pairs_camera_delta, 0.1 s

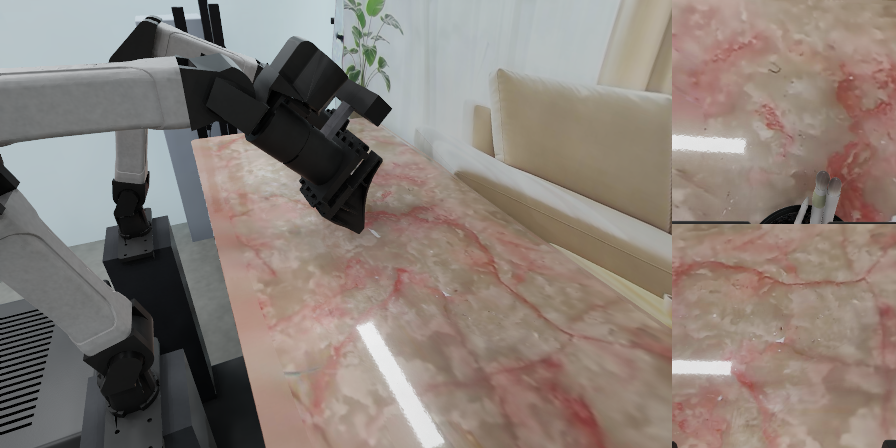R 21 -4 544, 68 40 62, 39 52 -76, 31. L 1 -148 934, 68 44 59, 39 46 -80, 5. Camera 530, 0 -83 -56

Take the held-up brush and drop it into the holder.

R: position x=+0 y=+0 z=+0 rotation rx=+0.0 ry=-0.1 rz=+0.1 grip=-1 | L: position x=+0 y=+1 z=+0 rotation rx=-0.2 ry=-0.2 rz=+0.1 grip=-5
